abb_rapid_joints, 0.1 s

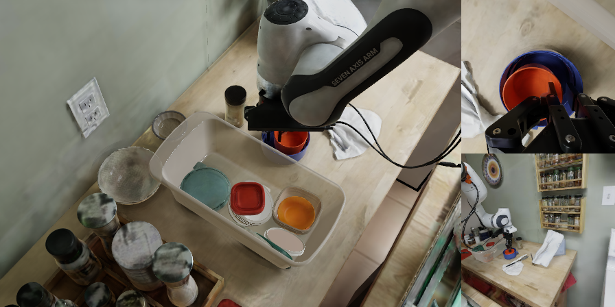R joints -1 14 10 -138 -4 150 66, 483 77 45, -3 1 -100, 84 55 -2, 20. Camera 233 581 869, 31 -42 -85, -80 -59 0
MoveAbsJ [-1.2,13.5,9.5,-137.8,-3.8,149.8,66.4], vmax, fine, tool0;
g_MoveTo 19.9;

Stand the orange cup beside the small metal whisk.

MoveAbsJ [-0.8,13.2,9.0,-138.9,-4.7,152.0,66.6], vmax, fine, tool0;
g_MoveTo 0.1;
